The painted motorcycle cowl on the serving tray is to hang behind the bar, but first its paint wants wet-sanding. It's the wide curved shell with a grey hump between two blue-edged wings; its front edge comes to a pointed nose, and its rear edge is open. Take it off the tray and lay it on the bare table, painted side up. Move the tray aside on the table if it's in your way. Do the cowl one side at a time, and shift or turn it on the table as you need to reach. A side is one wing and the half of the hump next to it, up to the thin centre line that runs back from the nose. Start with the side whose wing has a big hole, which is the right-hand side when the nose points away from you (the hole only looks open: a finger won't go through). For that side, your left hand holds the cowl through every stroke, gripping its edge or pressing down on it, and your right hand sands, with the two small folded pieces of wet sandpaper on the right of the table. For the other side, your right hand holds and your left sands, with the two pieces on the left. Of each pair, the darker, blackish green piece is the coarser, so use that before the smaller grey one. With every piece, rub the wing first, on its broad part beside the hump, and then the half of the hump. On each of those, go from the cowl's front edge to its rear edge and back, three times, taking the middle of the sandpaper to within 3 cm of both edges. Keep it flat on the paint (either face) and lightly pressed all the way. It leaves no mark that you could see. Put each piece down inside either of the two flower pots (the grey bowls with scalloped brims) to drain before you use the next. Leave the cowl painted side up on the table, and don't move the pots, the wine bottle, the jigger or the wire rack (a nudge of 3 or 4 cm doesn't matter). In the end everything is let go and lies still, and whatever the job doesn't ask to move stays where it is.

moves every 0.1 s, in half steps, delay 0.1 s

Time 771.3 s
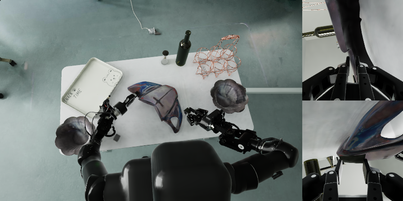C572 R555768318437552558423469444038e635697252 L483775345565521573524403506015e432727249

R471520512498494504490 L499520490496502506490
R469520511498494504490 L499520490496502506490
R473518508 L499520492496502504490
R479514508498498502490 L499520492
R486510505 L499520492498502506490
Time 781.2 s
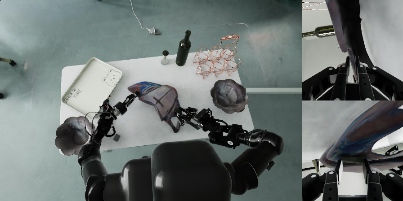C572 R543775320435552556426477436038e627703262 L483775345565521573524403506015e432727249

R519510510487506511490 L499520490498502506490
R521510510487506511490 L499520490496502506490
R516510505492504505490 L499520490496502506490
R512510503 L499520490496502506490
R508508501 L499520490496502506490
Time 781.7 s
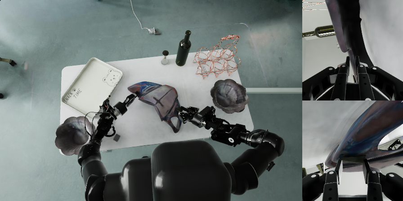C572 R545776322432550554427465441038e628703262 L483775345565521574524403506015e432727249

R508508501 L499520490496502506490
R508506501 L499520490496502506490
R508506501 L499520490498502506490
R508508501 L499520490498502506490
R508508501 L499520490496502506490
R508506501 L499520490496502506490
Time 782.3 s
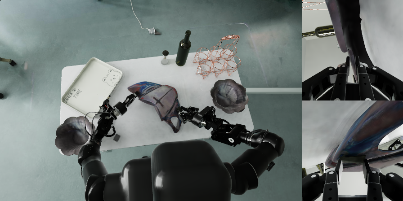C572 R545776322432550554427465441038e628703262 L483775345565521574524403506015e432727249

R508506501 L499520490496502506490
R506506500 L499520490496502506490
R506506500 L499520490496502506490
R508506501 L499520490496502506490
R508506499 L499520490496502506490
R506506499 L499520490498502506490
R504506498 L499520490498502506490
R504504498 L499520490496502506490
R504504498 L499520490496502506490
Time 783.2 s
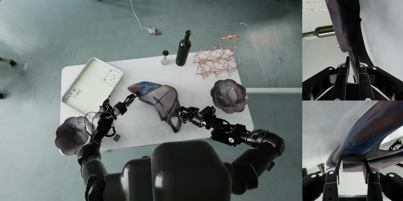C572 R545776322433551554427465441038e628703262 L483775345564521574524403506015e432727249

R502504498 L499520490496502506490
R502504498 L499520490496502506490
R502504498 L499520490496502506490
R502504498 L499520490496502506490
R502504498 L499520490496502506490
R502504498 L499520490498502506490
R502504498 L499520490498502506490
R498500496500494500490 L499520490496502506490
R493498491502490502490 L499520490496502506490
R487494487506488499490 L499520490496502506490
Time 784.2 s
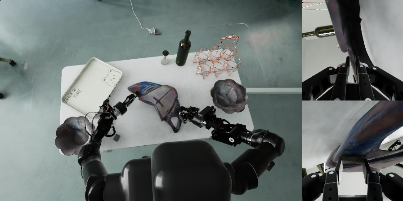C572 R546776322432551553428466440038e628703262 L483775345564521574524403506015e432727248

R481492482509486493490 L499520490496502504490
R477490482509486493490 L499520490496502504490
R475490482508486495490 L499520490496502506490
R476492480506486495490 L499520492496502506490
R472492478504486496490 L499520490498502506490
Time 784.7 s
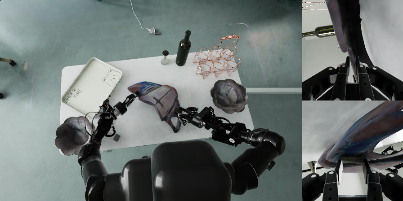C572 R543775319430551550432475431038e628701263 L483775345565521573524403506015e432727249

R474492480504486496490 L499520490498502506490
R477494482504486496490 L499520490496502506490
R478494480504484498490 L499520490496502506490
R476494478502484498490 L499520490496502506490
R478494480502486498490 L499520490496502506490
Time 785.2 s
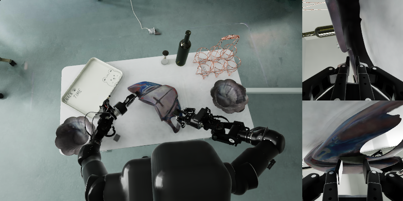C572 R539774315427553544439481423038e627700264 L483775345565521574524403506015e432727249

R476494478500484500490 L499520490496502506490
R476494476500484500490 L499520490496502506490
R478494478502484500490 L499520490496502506490
R478494476504484498490 L499520490496502506490
R480494480506486497490 L499520490498502506490
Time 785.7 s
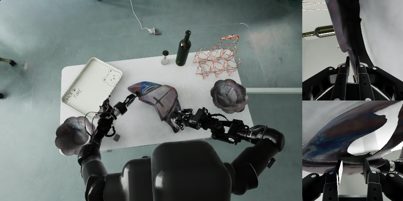C572 R535773311424553537448484416038e627699266 L483775345565521573524403506015e432727249

R480494478506486497490 L499520490498502506490
R480494478506484497490 L499520490496502506490
R480494478508484495490 L499520490496502506490
R480496478511486493490 L499520490496502506490
R480496478511486491490 L499520490496502506490
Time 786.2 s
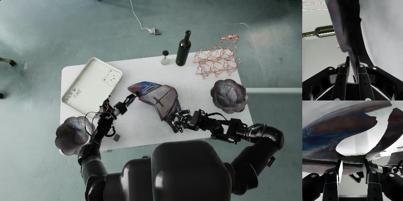C572 R531773307423556531458493410038e626699267 L483775345565521573524403506015e432727249

R480496478509486491490 L499520490496502506490
R482496476506486495490 L499520490496502506490
R484496479504488496490 L499520490496502506490
R487498485504492496490 L499520490498502506490
R487498485508492495490 L499520490498502506490
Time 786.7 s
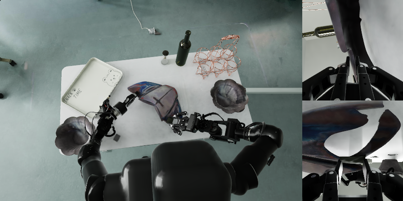C572 R528772303424559528467502406038e625698269 L483775345565521573524403506015e432727249

R487500483513492491490 L499520490496502506490
R487500483513494489490 L499520490496502506490
R489502487506496495490 L499520490496502506490
R491502489e491494515 L499520490496502504490
R495502492e491492515 L499520490496502504490
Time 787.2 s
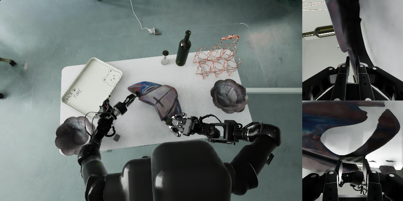C572 R527773301428561532470513406038e624698270 L483775345565521573524403506015e432727249

R495502492 L499520492496502506490
R497502494 L499520492498502506490
R497502494 L499520492498502506490
R497502494 L499520490496502506490
R497502494 L499520490496502506490
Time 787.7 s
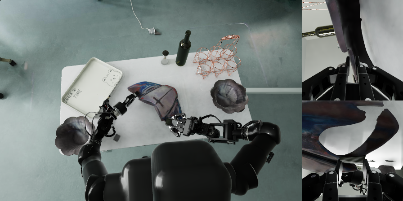C572 R527773301427561531470513405038e623697272 L483775345565520574524403506015e433727249

R497502494 L499520490496502506490
R497502494 L499520490496502506490
R499502494 L499520490496502506490
R499502494 L499520490496502506490
R499502494 L499520490496502506490
R499502494 L499520490496502506490
R499502494 L499520490496502506490
R499502494 L499520490496502506490
R499502494 L499520490498502506490
R499502494 L499520490498502506490
R499502494 L499520490496502506490
R499502494 L499520490496502506490
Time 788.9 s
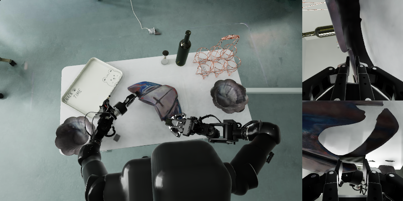C572 R526773301427561531471513405038e623697272 L483775345565521573524403506015e432727249

R499502494 L499520490496502506490
R499502494 L499520490496502506490
R499502494 L499520490496502506490
R499502494 L499520490496502506490
R499502494 L499520490496502506490
R499502494 L499520490498502506490
R499502494 L499520490498502506490
R499502494 L499520490496502506490
R499502494 L499520490496502506490
R498502496 L499520490496502506490
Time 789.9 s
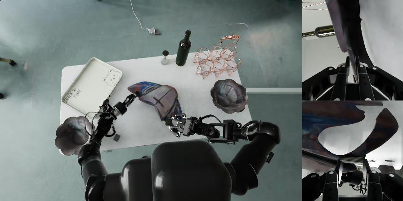C572 R526773301427561531471513405038e623697272 L483775345565521573524403506015e432727249

R498502496 L499520490496502506490
R502502502502504502490 L499520490496502506490
R505500508504510502490 L499520490496502506490
R509500515500512504490 L499520490498502506490
R512500519494512505490 L499520490498502506490
R516500525493514507490 L499520490496502506490
R520502530493516507490e502494500 L499520490496502506490
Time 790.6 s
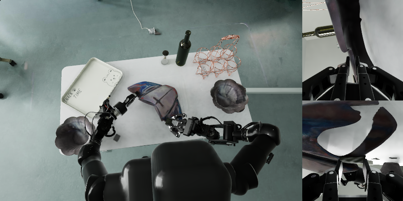C572 R527773302427559534464509407038e624698271 L483775345565521573524403506015e432727249

R523502534493516507490e502492500 L499520490496502506490
R525502536494516505490 L499520490496502506490
R524504530492514505490 L499520490496502506490
R522504526491514507490 L499520490496502506490
R524504526494516505490 L499520490498502506490
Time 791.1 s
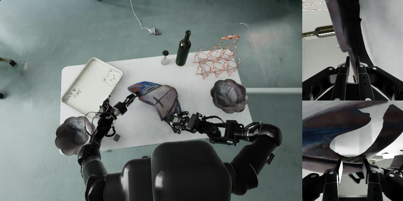C572 R530772307426556538453497412038e624698270 L483775345565521573524403506015e432727249

R522506522494514505490 L499520490498502506490
R520506522496514504490 L499520490496502506490
R522506522496514502490 L499520490496502506490
R524506522496516500490 L499520490496502506490
R524506522498516500490 L499520490496502506490
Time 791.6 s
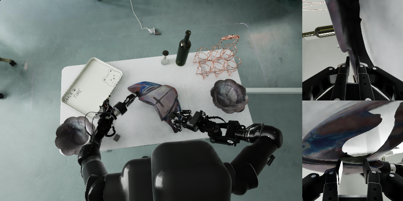C572 R534773311428554543444490418038e625699268 L483775346565521573524403506015e432727249

R522506520498514500490 L499520490496502506490
R522508520498514502490 L499520490496502506490
R526508522498516502490 L499520490496502506490
R526508522498516502490 L499520490496502506490
R526508522498516502490 L499520490498502504490
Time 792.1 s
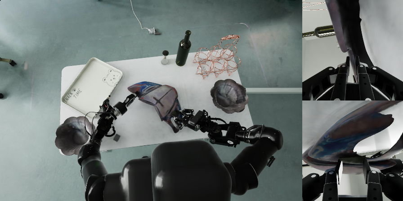C572 R537774315431553549436486425038e626700267 L483775346565521573524403506015e432727249

R526508522496516502490 L499520490
R524508520496516502490 L499520490496502506490
R526510520496516504490 L499520490496502506490
R525510518494514505490 L499520490496502506490
R521508514492510505490 L499520490496502506490
